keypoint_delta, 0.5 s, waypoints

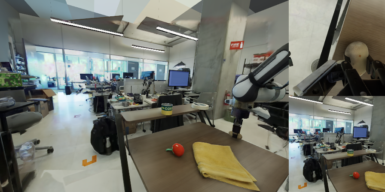R 542 314 543, 0 100 0, -73 0 -69, 29. Camera 340, 1 18 98, 100 -3 0

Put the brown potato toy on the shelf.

R402419475466498497506498538
